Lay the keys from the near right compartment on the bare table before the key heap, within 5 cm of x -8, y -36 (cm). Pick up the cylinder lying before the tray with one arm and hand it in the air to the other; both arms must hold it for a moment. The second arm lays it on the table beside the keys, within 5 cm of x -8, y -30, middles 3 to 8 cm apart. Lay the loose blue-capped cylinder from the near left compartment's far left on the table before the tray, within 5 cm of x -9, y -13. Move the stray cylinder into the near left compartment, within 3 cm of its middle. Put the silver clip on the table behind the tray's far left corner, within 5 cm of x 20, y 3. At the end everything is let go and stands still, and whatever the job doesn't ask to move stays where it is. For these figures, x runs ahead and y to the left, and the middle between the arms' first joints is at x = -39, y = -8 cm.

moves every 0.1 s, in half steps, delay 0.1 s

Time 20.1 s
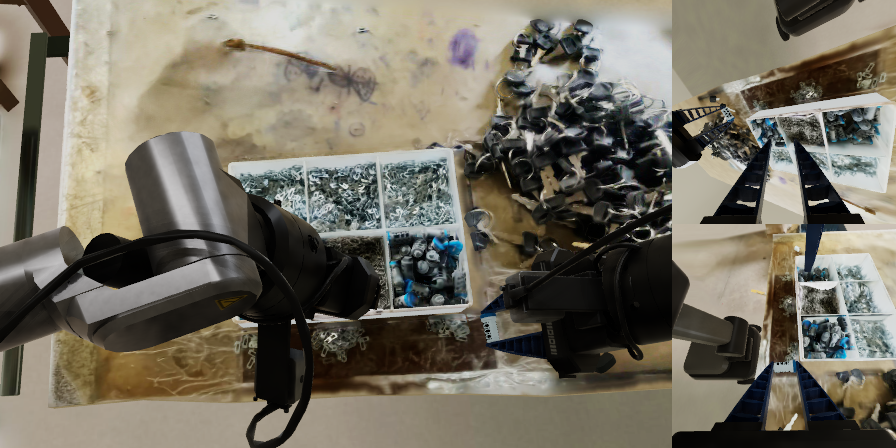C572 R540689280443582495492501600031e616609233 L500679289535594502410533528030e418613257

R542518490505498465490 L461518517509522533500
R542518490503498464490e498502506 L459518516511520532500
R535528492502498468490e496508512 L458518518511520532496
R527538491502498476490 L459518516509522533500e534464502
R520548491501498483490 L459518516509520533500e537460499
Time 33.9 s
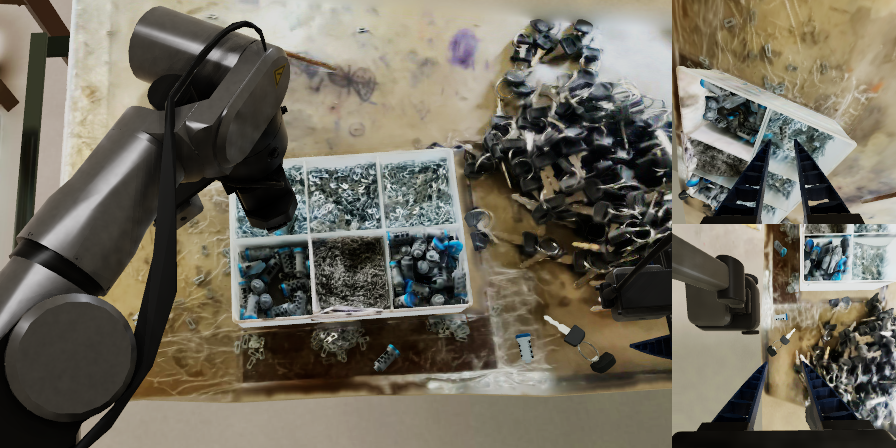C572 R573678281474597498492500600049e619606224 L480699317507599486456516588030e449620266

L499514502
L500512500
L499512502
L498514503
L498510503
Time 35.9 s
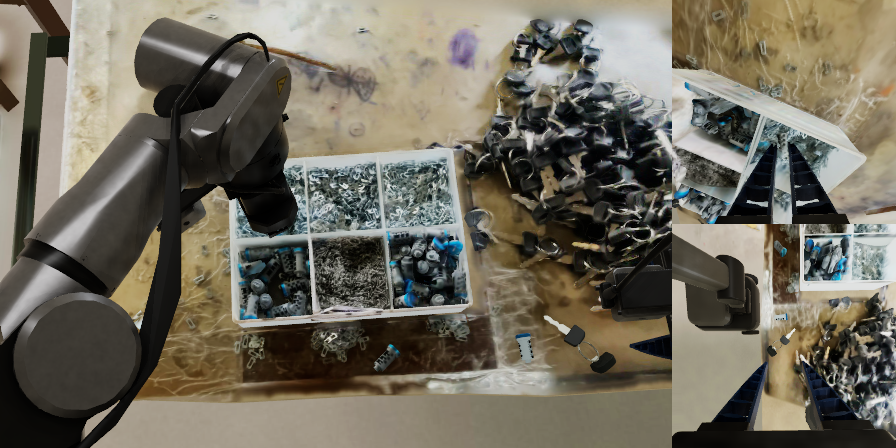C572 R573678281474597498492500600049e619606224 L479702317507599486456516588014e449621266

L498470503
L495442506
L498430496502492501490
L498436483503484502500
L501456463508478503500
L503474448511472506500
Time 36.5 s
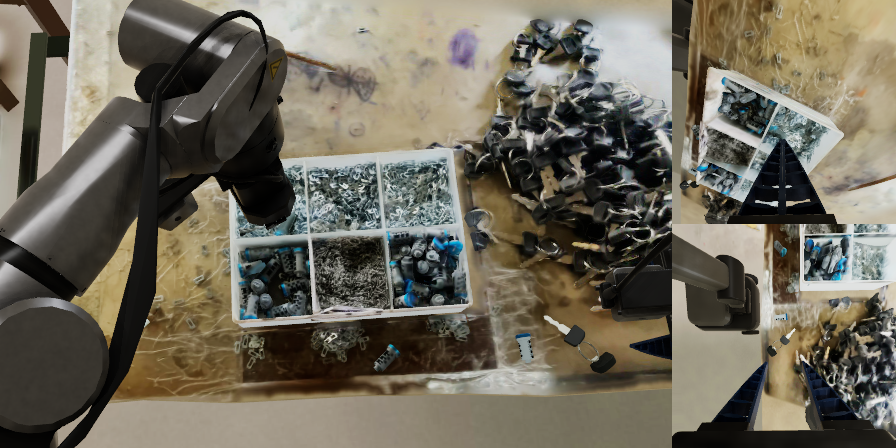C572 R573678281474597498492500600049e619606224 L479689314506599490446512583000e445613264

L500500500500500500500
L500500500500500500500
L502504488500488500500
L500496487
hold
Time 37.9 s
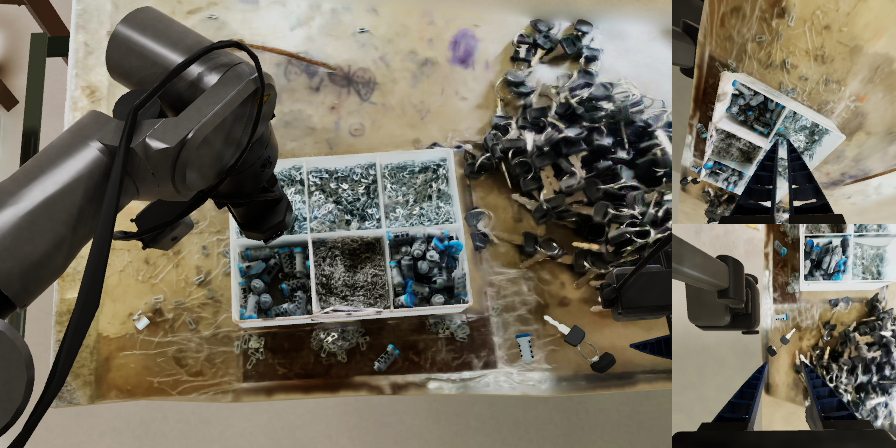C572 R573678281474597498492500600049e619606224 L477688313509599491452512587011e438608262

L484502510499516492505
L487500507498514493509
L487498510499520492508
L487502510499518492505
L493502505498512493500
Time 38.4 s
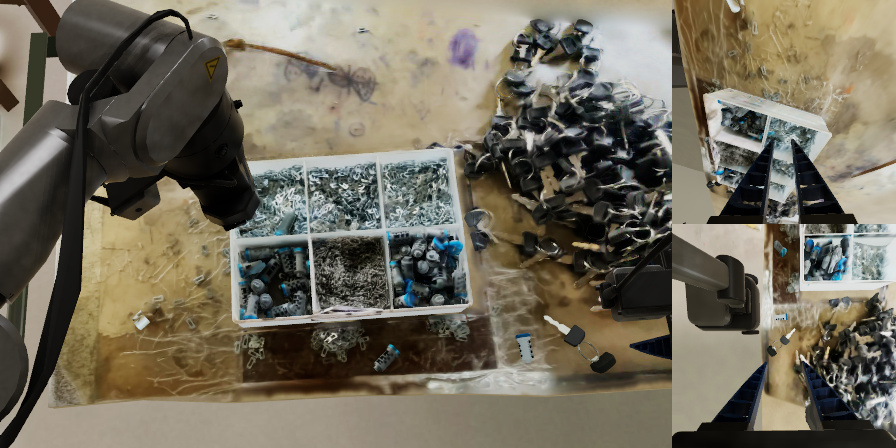C572 R573678281474597498492500600049e619606224 L473689316515598489469515594023e436613263

L495500503498510496500
L495500503499512494500
L493500505499514494500
L493502505498512493500
L498500503498508496500
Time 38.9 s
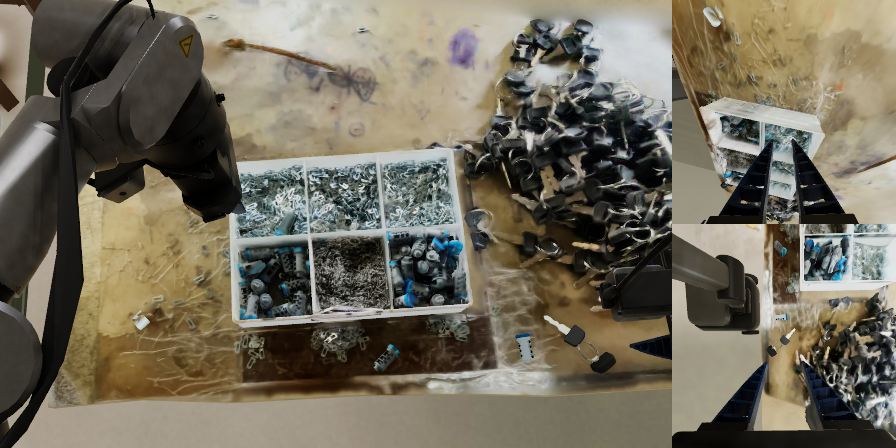C572 R573678281474597498492500600049e619606224 L470689318518598487480516597023e437616264

hold
hold
hold
hold
hold
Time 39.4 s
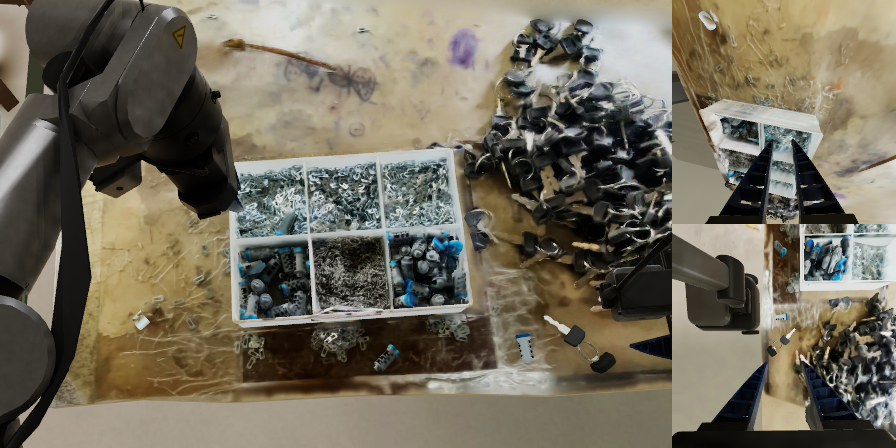C572 R573678281474597498492500600049e619606224 L470689318519597487481517597023e439618265

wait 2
L505520494494502498506
L509536489490502497506
L507532491491500498500
L501526493494500501500
L501526493494502501500
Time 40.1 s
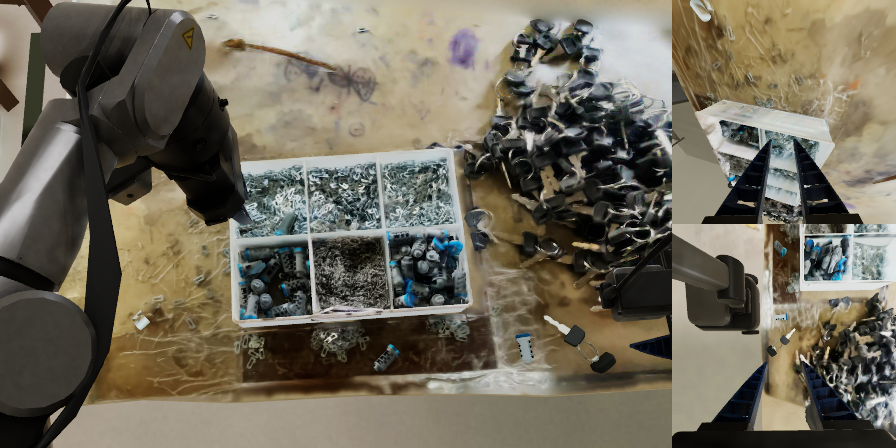C572 R573678281474597498492500600049e619606224 L472694317520596481483522596029e443622266

L503526492493502499500
L502522494493500499500
L502514497493500499500
L502512497
L501514498
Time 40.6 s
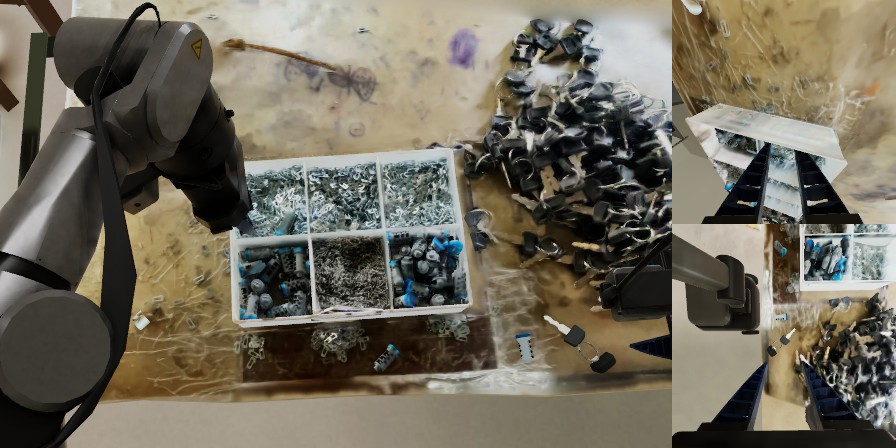C572 R573678281474597498492500600049e619606224 L473699315521596479483525595029e444625266

L502516497
L501512498
L501508498496502499487
L500506500496502499487
L500506500497502500476
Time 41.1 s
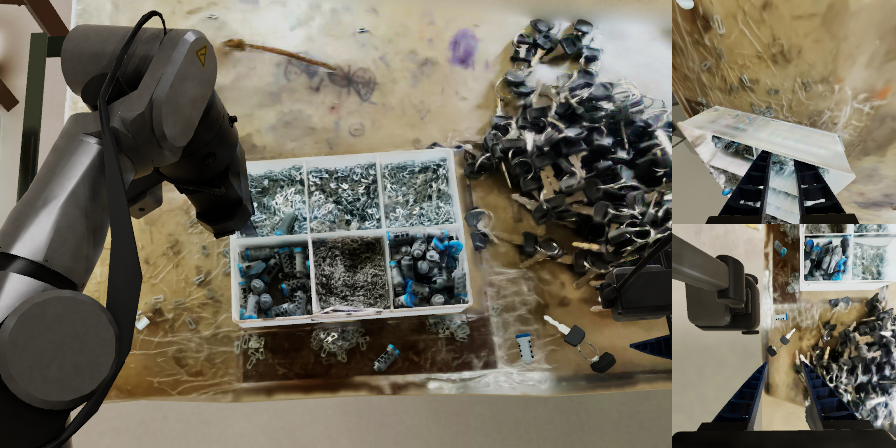C572 R573678281474597498492500600049e619606224 L473702314520595478483526595018e445627266

L500504500497502500483
L502500501497502500488
L500500503497500500488
L499500502496500499488
hold
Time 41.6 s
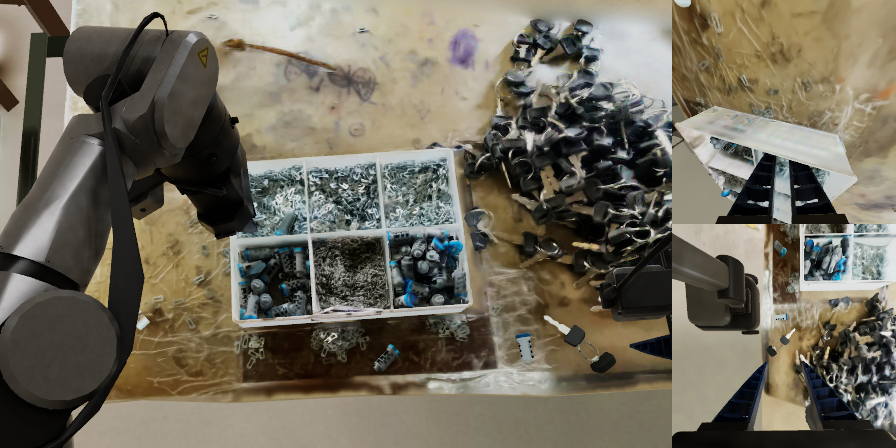C572 R573678281474597498492500600049e619606224 L473702314520595478483526595013e444626266

hold
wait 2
L503474502506496502490
L508450506513494503490
L510434503520488503490
L512438492521480506490
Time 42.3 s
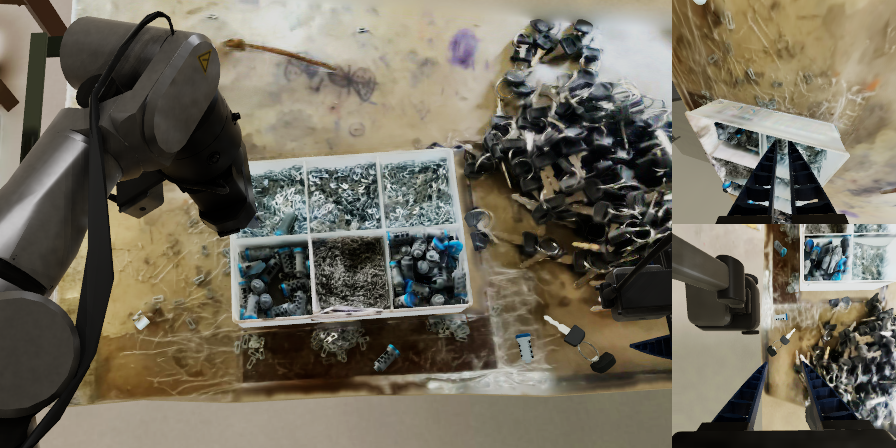C572 R573678281474597498492500600049e619606224 L475695315519597486477518596013e437617263

L515452471519476508490
L518468458518472507490e437446463
L518486442513470506490e442466467
L523494439513470503490
L519514444510476503490
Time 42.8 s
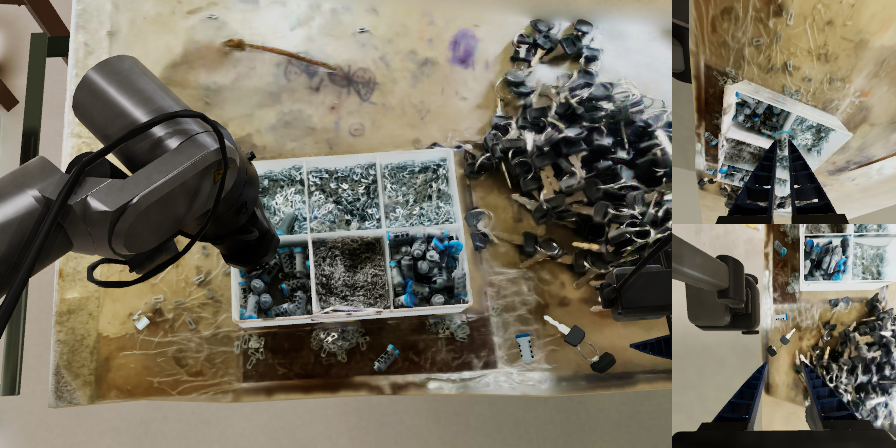C572 R573678281474597498492500600049e619606224 L479688304514599504450503586013e424604256

L514526457508482503490e482502493
L507520475503490502490e485520503
L507522485500496500490
L502528491
L505530491500498500490
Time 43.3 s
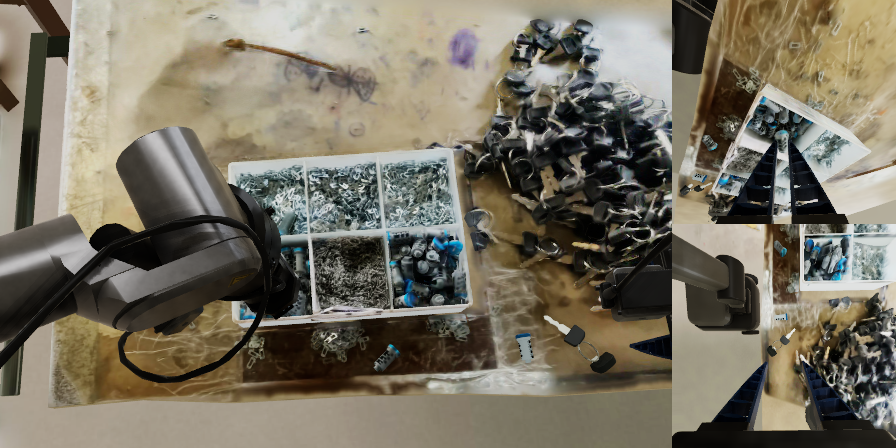C572 R573678281474597498492500600049e619606224 L480694298511599509442499581013e421604255

L503524492502498501490
L504518495e493518505
L502514497e492520504
L504514495
L502514497
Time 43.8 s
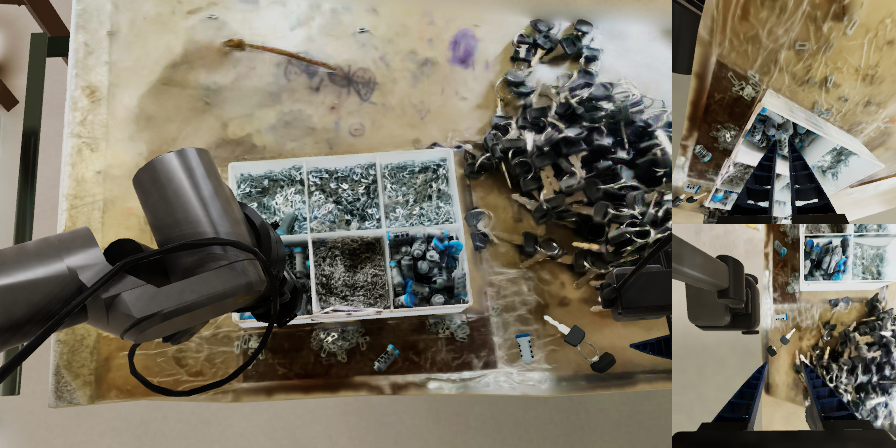C572 R573678281474597498492500600049e619606224 L480699297510599510441498581013e420607256

L504514498
L503514500
L503510500
L503504500500498497515
L503502500500498497515
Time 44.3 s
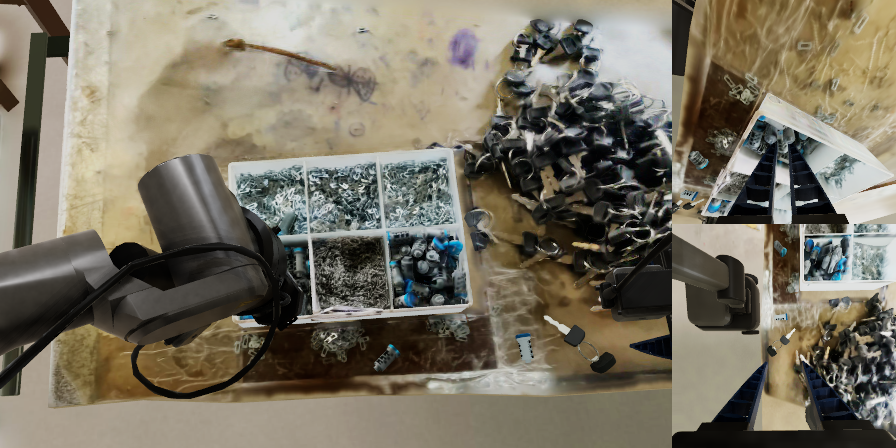C572 R573678281474597498492500600049e619606224 L481701297510599510441498581014e421608256

L503500500501498498512
hold
hold
hold
hold
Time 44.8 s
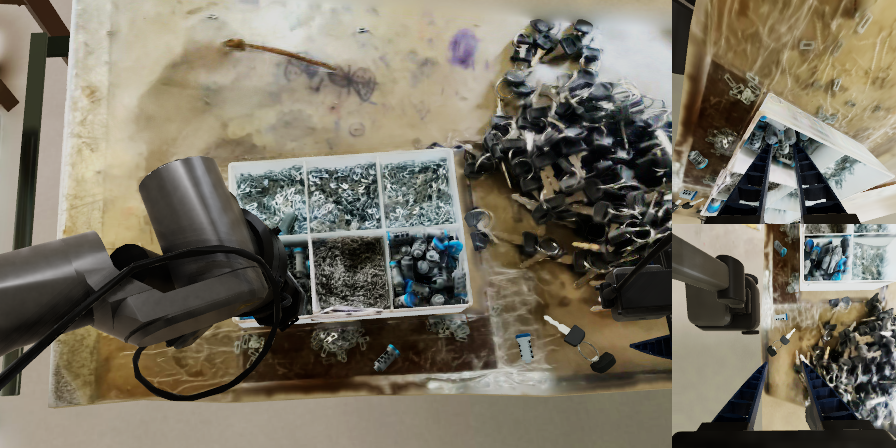C572 R573678281474597498492500600049e619606224 L481701297510599510440498580026e420607256

hold
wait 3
L497472498
L492442494
L485434493500492500500
L482442491497484500500
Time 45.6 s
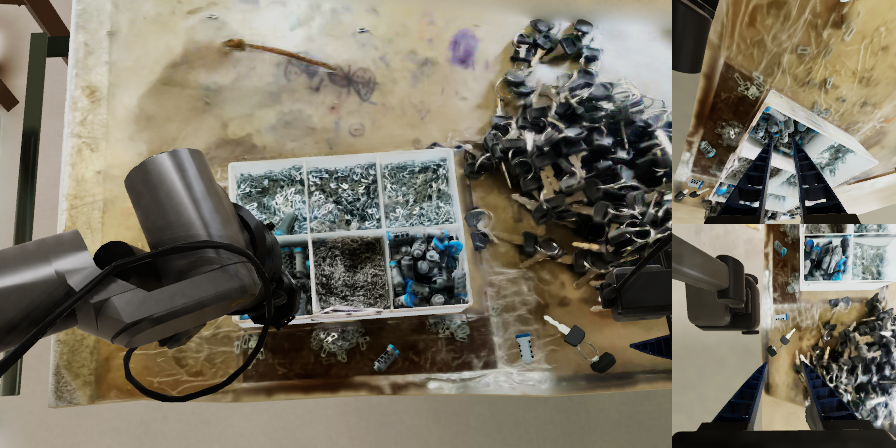C572 R573678281474597498492500600049e619606224 L479693296511599511438498579026e418605254

L476464491497476500500
L473480492497468500500e477502487
L467496489497464500500e476510491
L469502491496464499500
L467504489494464501500
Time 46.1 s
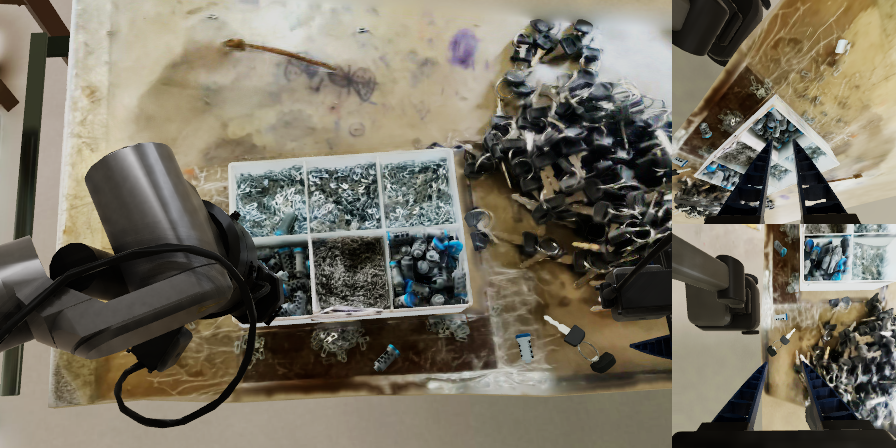C572 R573678281474597498492500600049e619606224 L473688294509599511418501558026e414603250

L466506488494462501500
L466506488496462502500
L466504491496462502500
L466504491497462500500
L466504491497462500500e482508491
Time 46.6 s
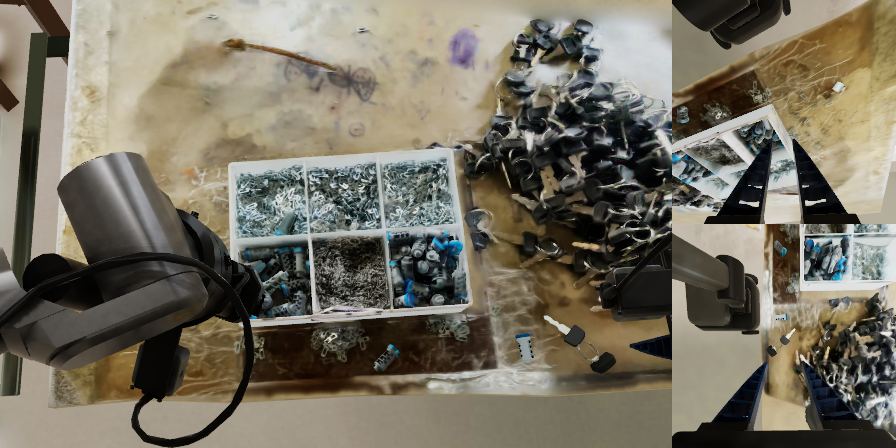C572 R573678281474597498492500600049e619606224 L465689292505599510403503525026e410602247

L466504491496464502505e483508492
L467504489494464501505
L467504489496462499500
L466506488494460501500
L466506488494462501500
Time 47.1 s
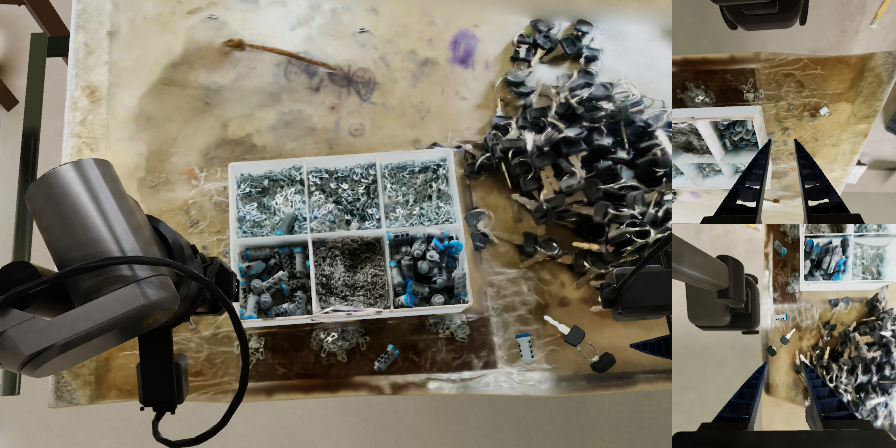C572 R573678281474597498492500600049e619606224 L457690290503600508401503490030e406602245

L466504491496462502500
L465504490496462502500
L467504489496462499500
L466504488496462499500
L467506489494464501500
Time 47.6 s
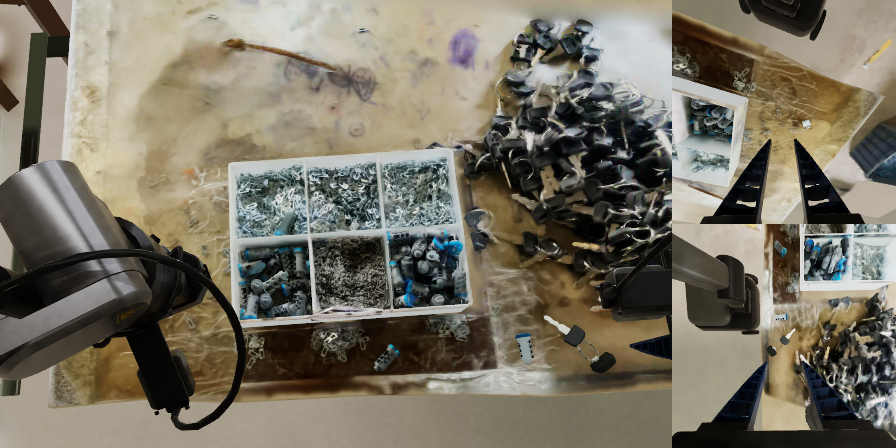C572 R573678281474597498492500600049e619606224 L449691289501600506410504456030e404602242

L479504491496478502500
L481502495497480500500
L479502494497478500500
L478504493497478500500
L484502495497484500500
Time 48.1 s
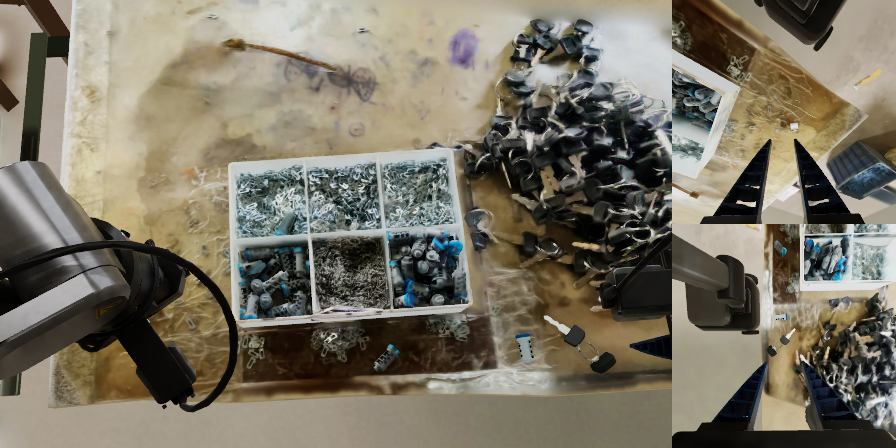C572 R573678281474597498492500600049e619606224 L445691287500600504421503439030e402602240

L487502494497486500500
L485502496496484502500
L484502495496484502500
L484502495499484502500
L488502496499490502500
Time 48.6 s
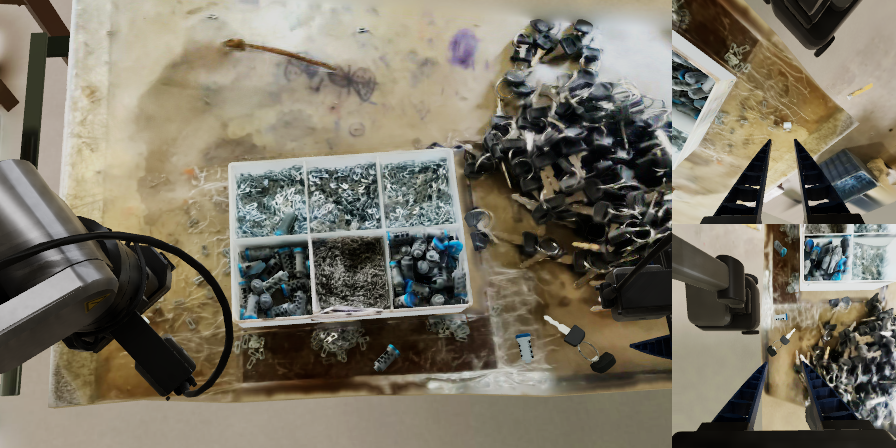C572 R573678281474597498492500600049e619606224 L442692286500600502430502428030e401602239

L494502498
hold
hold
hold
hold
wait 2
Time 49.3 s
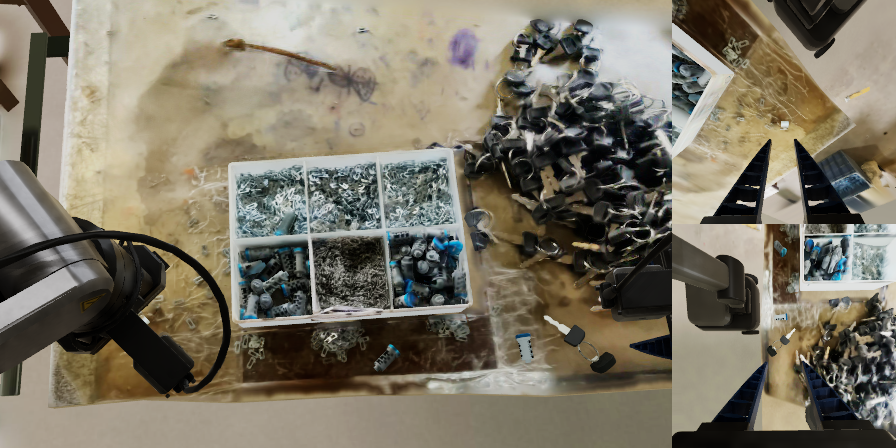C572 R573678281474597498492500600049e619606224 L441692286499600502431501428030e401603239

hold
L498518499500506500500
L498536499500510500500
L502542497500510500500
L502536497500506500500
L503528500e493524505
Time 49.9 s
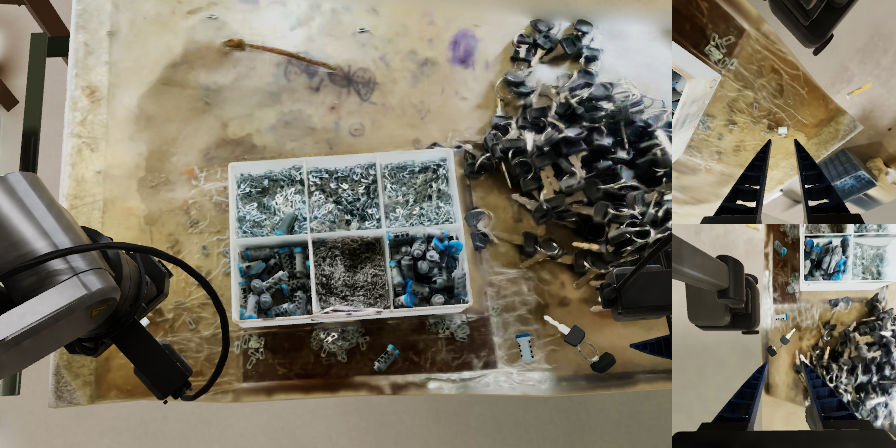C572 R573678281474597498492500600049e619606224 L440699286499600502427500432030e400605240

L503522500500502497500e492524504
L504516498
L502512501
L503512505
L503514502
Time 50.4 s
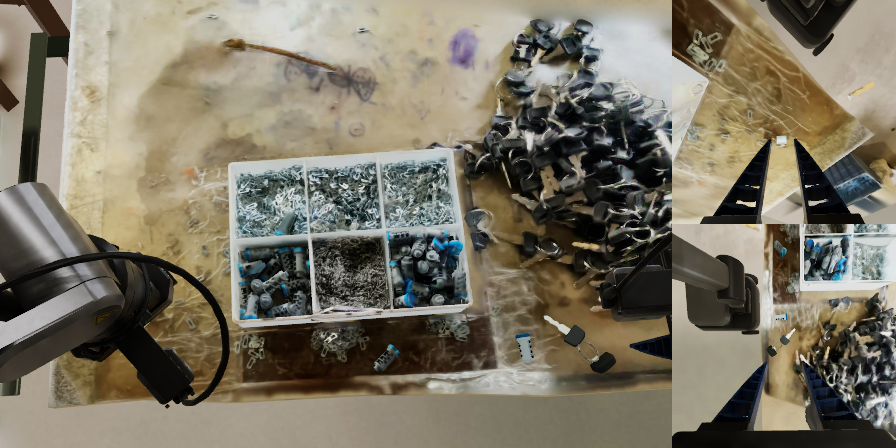C572 R573678281474597498492500600049e619606224 L440703286499600501426500432030e400608241

L503514502
L503512502
L503506502
hold
L502500504503500500470
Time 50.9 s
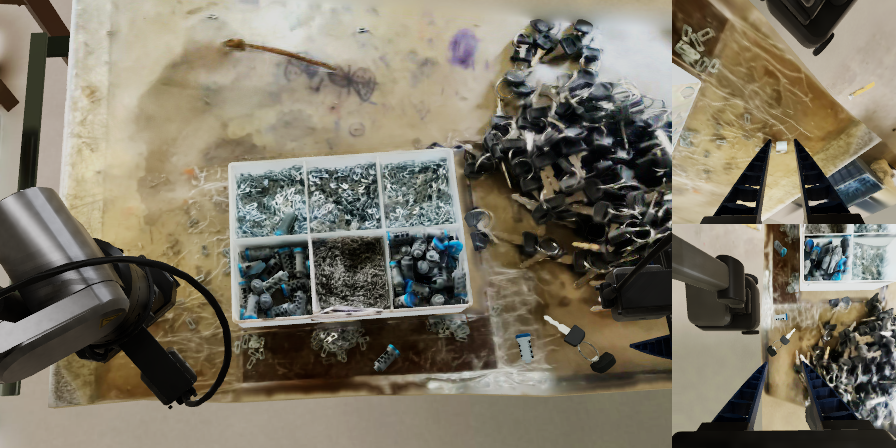C572 R573678281474597498492500600049e619606224 L441706285499600501426500432030e400609242

L502500504503500500470
L502500501500502500482
L503500500500500500489
L503500500500500500489
L501500498500500500489
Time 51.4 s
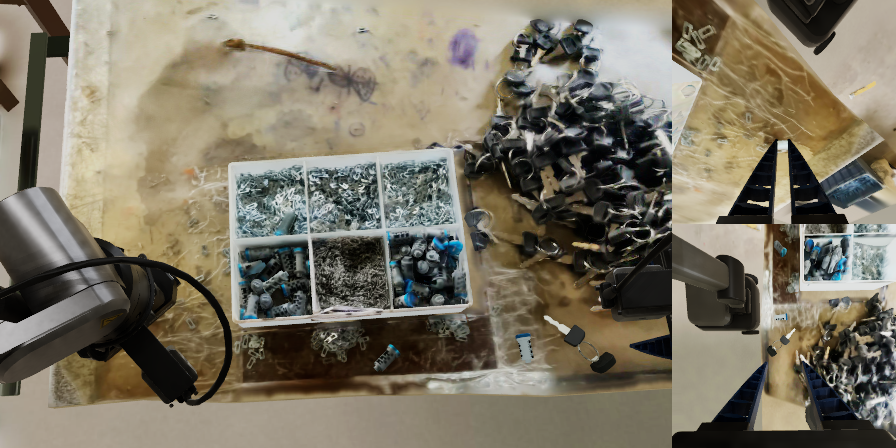C572 R573678281474597498492500600049e619606224 L441706286499600502426501432012e400609242

hold
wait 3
L503478505
L506454512
L513444541506500499490
L520450565510500497490
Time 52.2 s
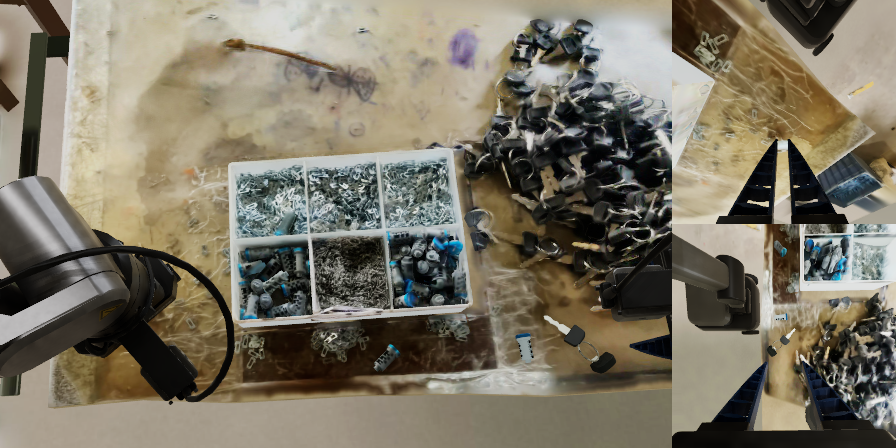C572 R573678281474597498492500600049e619606224 L442699289499600502426501432012e402608243

L527464572510500497490
L526476570508500499490
L524482563507500501490
L526486564507500501490
L528488568508500499490
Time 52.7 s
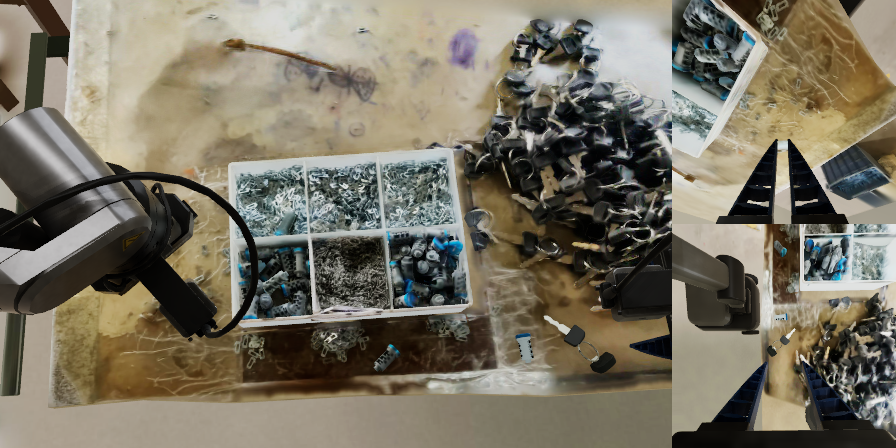C572 R573678281474597498492500600049e619606224 L448693306500600510426506433012e410608250

L527490565507500498490
L529494566507500498490
L530498568507500498490
L530500565506500499490
L530502565506500499490
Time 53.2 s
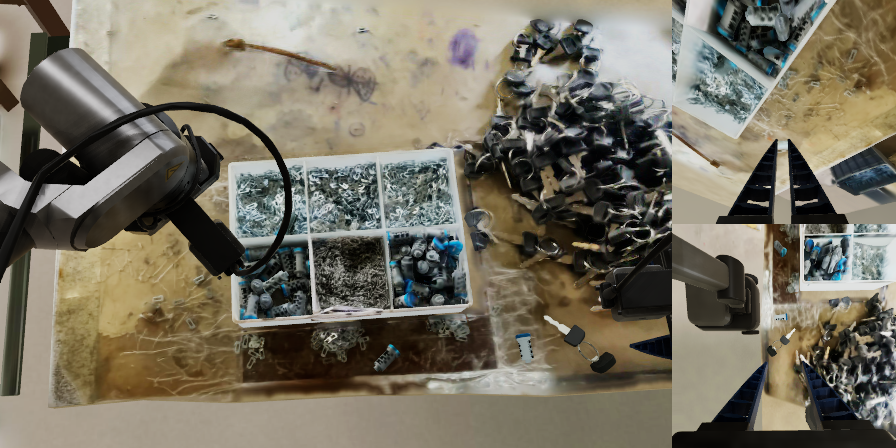C572 R573678281474597498492500600049e619606224 L455692323501599516426511434012e421611257

L533506565506500499490
L531506563506500499490
L530514559504500498490
L527520552504498498490
L522522543
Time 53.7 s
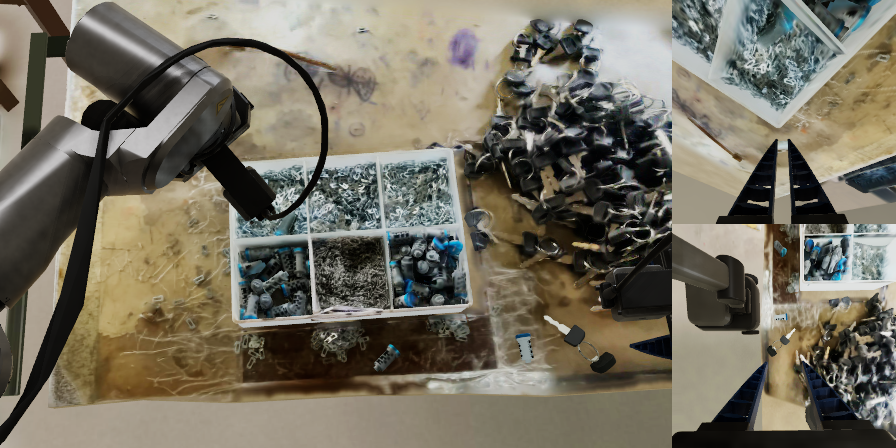C572 R573678281474597498492500600049e619606224 L462695338501598520426514434012e435618264

L516522531504500498490
L511524519e526524506
L508522516
L507518513
L506514512
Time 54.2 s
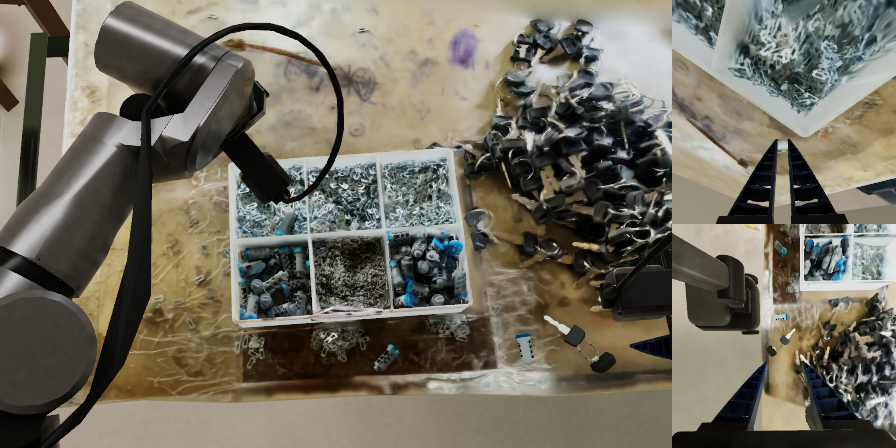C572 R573678281474597498492500600049e619606224 L465700344501598522426516435012e444624266

L505512507
L503514500
L500514500
L499512502
L500512503
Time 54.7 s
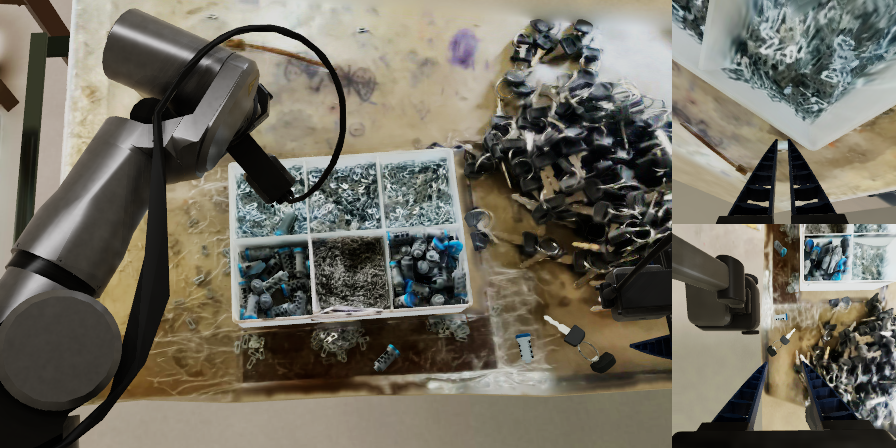C572 R573678281474597498492500600049e619606224 L465703344502598522426516435012e447627266

L500508503501500498515
L500502503501500498515
L499500502502498501512
hold
hold
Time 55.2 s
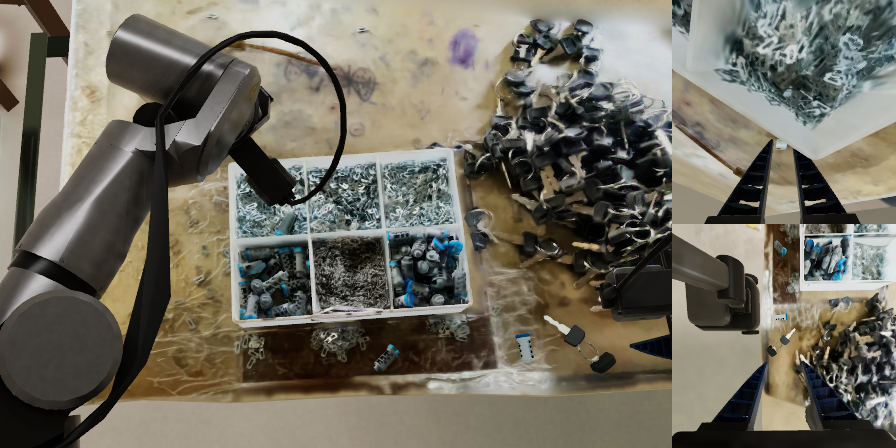C572 R573678281474597498492500600049e619606224 L465705344501598522426516434026e447628266

L498496503
L498496503
hold
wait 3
L499470492
L495440483
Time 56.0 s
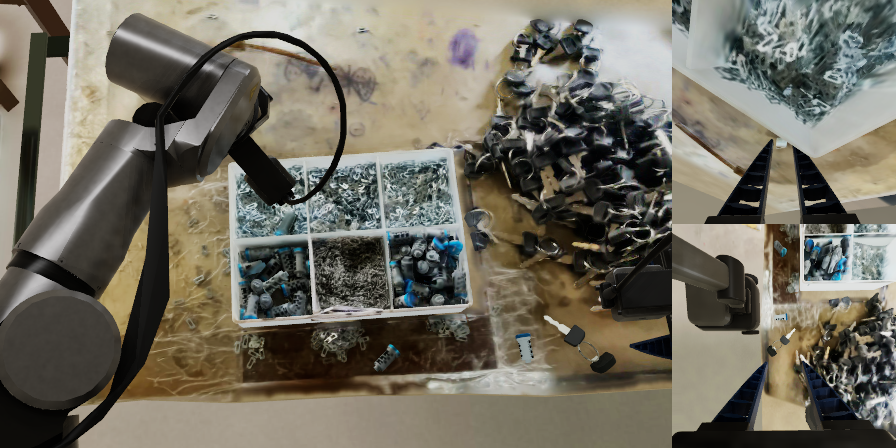C572 R573678281474597498492500600049e619606224 L465703344502597523427516434026e443624265

L482416468500502500526
L475410454498502499526
L465416444500502500524
L463426440500500500511
L474460462499500502505
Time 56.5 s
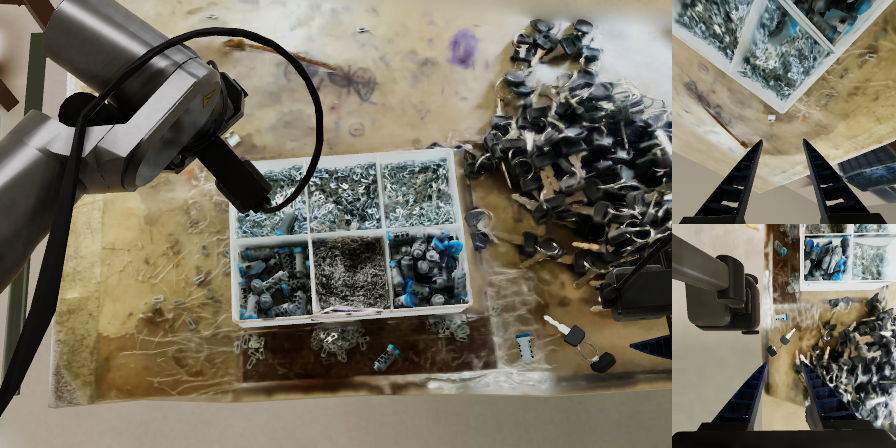C572 R573678281474597498492500600049e619606224 L458683333502597523426517434059e430611261

L492486488
L501502496
L501502496
L501502496
L501502496
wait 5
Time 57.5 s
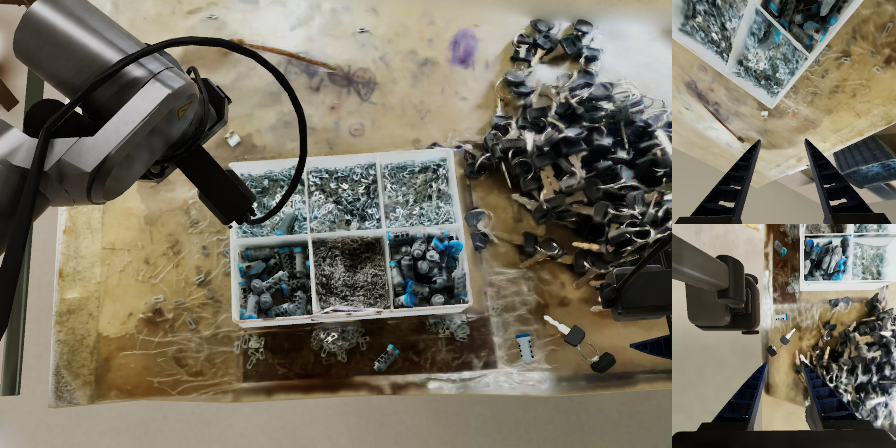C572 R573678281474597498492500600049e619606224 L457681331502597523426516434059e425608258

hold
hold
hold
hold
hold
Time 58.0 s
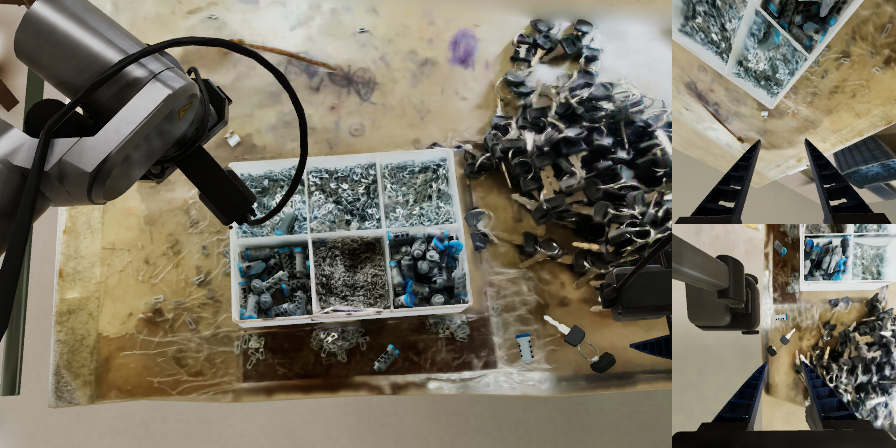C572 R573678281474597498492500600049e619606224 L457681331502597523426516434059e425608258

hold
hold
hold
hold
hold
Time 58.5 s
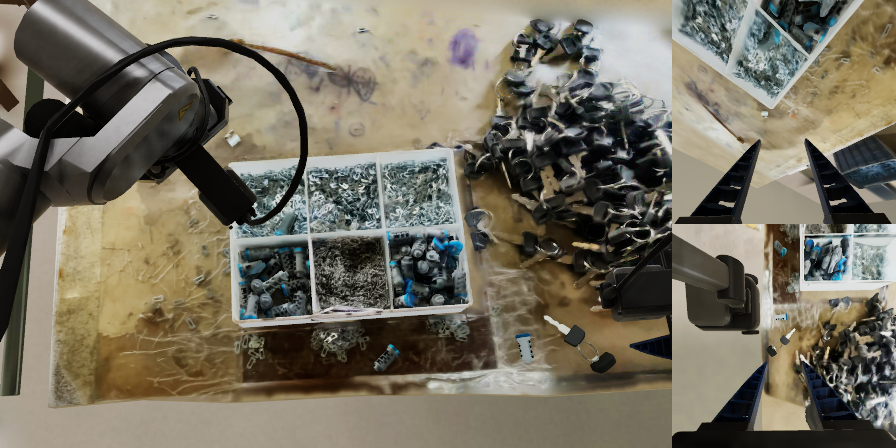C572 R573678281474597498492500600049e619606224 L457681331502597523426516434059e425608258

done
